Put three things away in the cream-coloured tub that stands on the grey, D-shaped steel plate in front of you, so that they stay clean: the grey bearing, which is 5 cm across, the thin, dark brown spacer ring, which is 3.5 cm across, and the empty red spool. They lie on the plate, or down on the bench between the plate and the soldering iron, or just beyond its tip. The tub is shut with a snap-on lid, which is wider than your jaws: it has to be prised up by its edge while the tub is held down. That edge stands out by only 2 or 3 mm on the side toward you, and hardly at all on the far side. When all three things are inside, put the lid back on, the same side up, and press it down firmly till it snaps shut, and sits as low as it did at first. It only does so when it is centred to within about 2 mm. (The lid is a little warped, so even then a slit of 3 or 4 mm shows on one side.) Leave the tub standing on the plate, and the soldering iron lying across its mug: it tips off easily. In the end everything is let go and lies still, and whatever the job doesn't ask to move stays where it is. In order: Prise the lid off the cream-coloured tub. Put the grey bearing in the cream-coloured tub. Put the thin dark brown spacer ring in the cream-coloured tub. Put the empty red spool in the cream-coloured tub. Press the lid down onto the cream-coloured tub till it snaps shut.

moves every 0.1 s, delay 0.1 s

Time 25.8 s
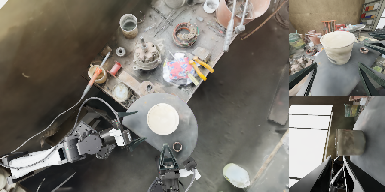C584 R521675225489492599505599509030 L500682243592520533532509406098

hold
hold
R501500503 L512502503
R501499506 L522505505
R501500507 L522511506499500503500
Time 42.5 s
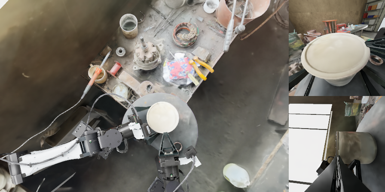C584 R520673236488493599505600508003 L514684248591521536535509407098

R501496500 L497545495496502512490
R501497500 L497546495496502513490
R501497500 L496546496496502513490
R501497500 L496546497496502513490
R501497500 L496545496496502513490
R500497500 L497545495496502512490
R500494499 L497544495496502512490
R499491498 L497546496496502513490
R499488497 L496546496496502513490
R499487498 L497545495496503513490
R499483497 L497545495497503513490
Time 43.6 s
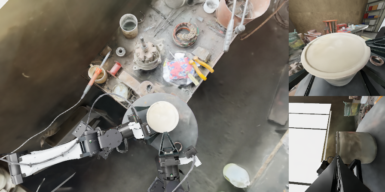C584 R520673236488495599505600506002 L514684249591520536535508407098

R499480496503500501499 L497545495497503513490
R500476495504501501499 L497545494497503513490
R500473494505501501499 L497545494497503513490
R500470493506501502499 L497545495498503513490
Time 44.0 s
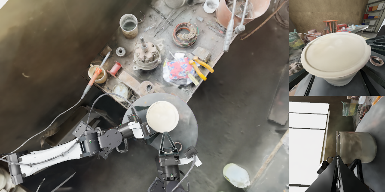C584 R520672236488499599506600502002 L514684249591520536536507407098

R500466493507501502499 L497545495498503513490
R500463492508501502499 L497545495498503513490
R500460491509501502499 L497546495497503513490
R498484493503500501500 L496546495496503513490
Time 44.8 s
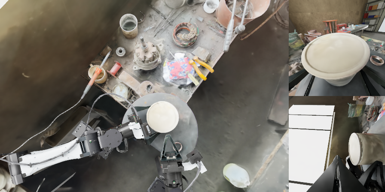C584 R521659235490492599505600509000 L514684249591520536535509407098

R499504499 L497545494496503513490
R499503499 L497545494496503513490
R499503499 L498531496497503509490
R499503499 L498518497498503505490
R499503499 L499506497499504502490
R499504499 L500494498500504499490
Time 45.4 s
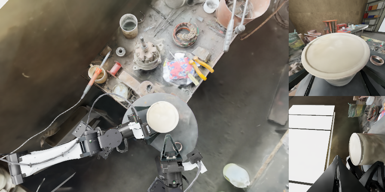C584 R521659235490492599505600509000 L514684249591520536535509407098

R499504499 L500495498500503500514
R499504499 L500496497
R499505500 L500497497
R499505500 L500496498
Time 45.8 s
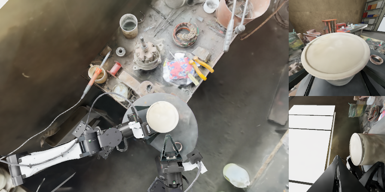C584 R521658235490491599505599510000 L514684249591522535534509406098

R499506500 L500496498
R500506500 L495496497501504499500
R500504500 L491496496501506499500
L488498497501509500500
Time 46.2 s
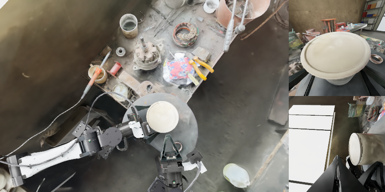C584 R521659235490492599505599509000 L514685249591523533532508406098

L487496497501512499500
L489498498501518500500
L492497498502524500500
L497496496502529499500
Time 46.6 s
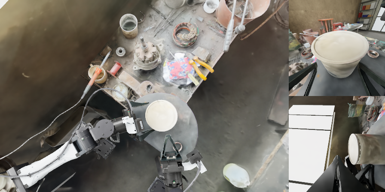C584 R521659235490492599505599509000 L508684252594523526525507403098

L501496493502532500500
L503497491502534500500
L502495492503534499500
L502494492504534497500
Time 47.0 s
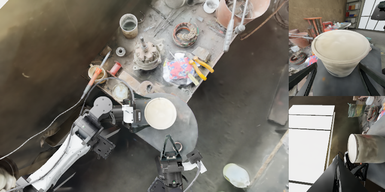C584 R521659235490492599505599509000 L508685255596527501500504400098

L502491493506533495500
L503490495508531493500
L504486498511530490500
L506488499512525488500
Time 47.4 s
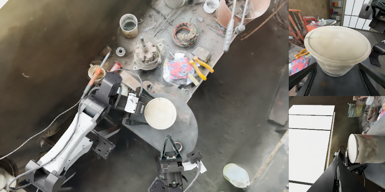C584 R521659235490492599505599509000 L509686255590531470471492405098

L508490502515521486500
L509492499514514487500
L510493497512509488500
L509495494508505492500
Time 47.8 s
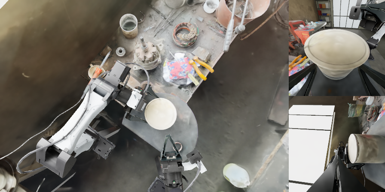C584 R521659235490492599505599509000 L511685256585529456454501411098

L509497491502503496500
L506499491
L503501488496500500500
L503502487496500501500
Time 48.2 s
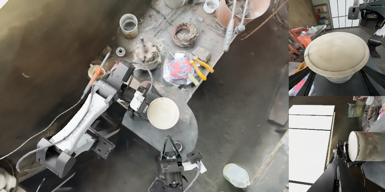C584 R521659235490492599505599509000 L515684256585527456452511413098

L502503487495501501500
L500503489495501501500
L498503490495501501500
L498503490496501501500
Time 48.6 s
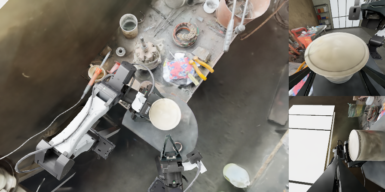C584 R521659235490492599505599509000 L516684255586527456452510413098

L498503490497501500500
L498503490497501500500
L498503492497501501500
L499502495
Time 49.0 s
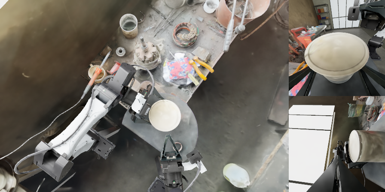C584 R521659235490492599505599509000 L516684254586526456452509413098

L499502497
L499502497
L499501499
hold
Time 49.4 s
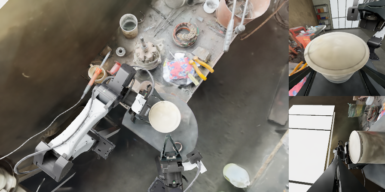C584 R521659235490492599505599509000 L516684253585526455451508413098

hold
hold
hold
L500500501501500499495
L500500501501500499495
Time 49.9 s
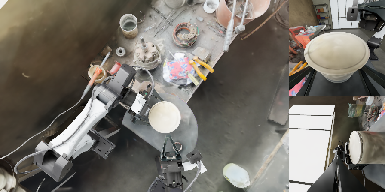C584 R521659235490492599505599509000 L515684253585526454451507413098

hold
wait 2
L500500500500500500487
hold
hold
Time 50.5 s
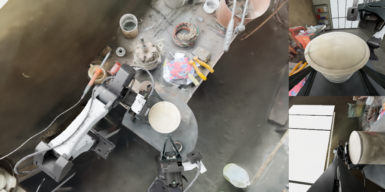C584 R521659235490492599505599509000 L515684253585526454451507413097

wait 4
L500500499500496499490
L499500498500492499490
L498502497498486502490
L498504496495482504490
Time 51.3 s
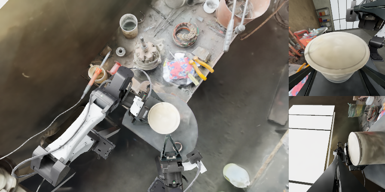C584 R521659235490492599505599509000 L515683252588523459455515412097

L499505496491479506490
L499506498489477506490
R500506494499500500514 L500506500489474505490
R500512487499500500512 L500505502491471504490
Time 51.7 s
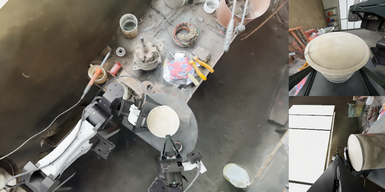C584 R521660235490492599505599509002 L514684248594522474470516406097

R500516483499499500520 L501505504491469503490
R500517483499499500512 L501504508493467501490
R499518488499499500511 L501503511494466501490
R499519492499499500506 L500503514495464500490
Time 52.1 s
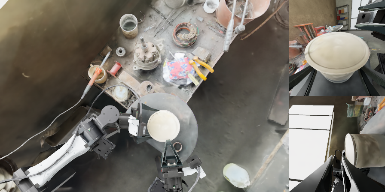C584 R522664229489492599505600509025 L514684243597521493491511401097

R498520497 L500502517496463500490
R498519500 L498502519497461500490
R498518502 L497501524498468500490
R498524504 L494500527499474500490
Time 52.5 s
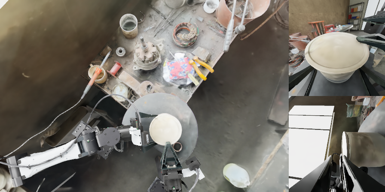C584 R522668227489489599504599511029 L515685239597521514513509401096

R498524505496499500500 L493506526499481502490
R498524505494500499500 L493514525500483504490
R498523505493499499500 L493513524500485504490
R498523505492500499500 L493519524501485506490
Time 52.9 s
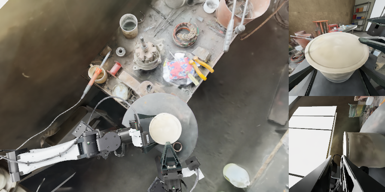C584 R522669227490485598504599515029 L515685239596521520519507402096

R498523505492500499500 L493524524501485508490
R498522505493500499500 L492528524500485509490
R498521505493499499500 L492528524500485509490
R498520505493499499500 L492531524500485510490
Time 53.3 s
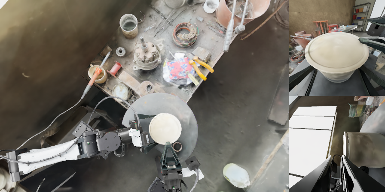C584 R522669227490485598504599515029 L515685239596520520519507402096

R498520505493499499500 L492534524500485511490
R499520505493500499500 L491537524500485512490
R498520505493500499500 L491539524499485513490
R499520505493500499500 L491542524499485514490
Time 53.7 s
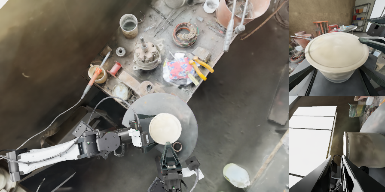C584 R522669227490485598504599515029 L515685239596520520519507402096

R498520505493500499500 L491542524499485514490
R498520505493499499500 L491541524499485514490
R498520505493499499500 L491541524500485514490
R498520505493499499500 L491541524499485514490
R498520505493500499500 L491541524499485514490
R498520505493500499500 L491541524500485514490
R499520505493500499500 L491541524500485514490
R498520505493499499500 L491541524499485514490
R498520505493499499500 L491541524499485514490
R498514503493500499500 L493529520500488511490
R498509501493500499500 L495517515501491507490
R498503499494500499500 L497506511502494504490
R498499498495499499500 L498497508502496502490
R498498498497499500500 L498495506502496501490
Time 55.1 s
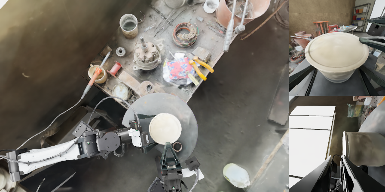C584 R522669227489489599504599512029 L515685239596520520519507402096

R499497499 L498496510502494501490
R499497499 L498496513502492501490
R499498499 L497496516502491501490
R499497499 L497495518502489501490
R499502501 L497495520502488501490
R499505502 L496495522502487501490
R499508503 L496495524502486501490
R499510504 L496495524502486501490
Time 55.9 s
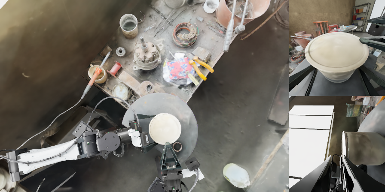C584 R522669226489490599504599511029 L515685239596520520519507402096

R500513504 L496495523502486501490
R500516505497500499500 L496495523502486501490
R500519505496500499500 L496495523502486501490
R499522506496500499500 L496495522502486501490
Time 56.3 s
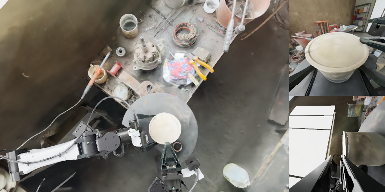C584 R521669227489488599504599513029 L515685239596520521520507402095

R499521505495500499500 L496495521502487500490
R499520505495500499500 L496496518502489500490
R500505502 L497496510502494500490
R501487499505500501500 L499497503
